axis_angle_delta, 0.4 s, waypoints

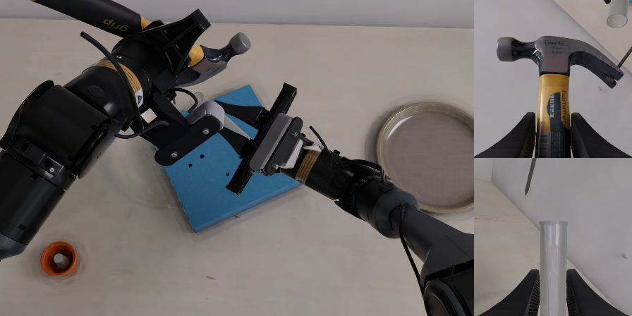R 448 7 188, 50 87 -1, 84 -48 27, 19. L 444 55 360, 77 -26 -58, -23 74 -63, 27. Camera 86 -24 886, 39 1 -92, 1 -100 0

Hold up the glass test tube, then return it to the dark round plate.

right position: 0.1 1.6 0.2; rotation: 0.73 -0.56 0.40 2.3; gripper: 0.8
left position: 0.1 -0.6 0.7; rotation: -0.68 -0.41 -0.60 2.3; gripper: 0.0
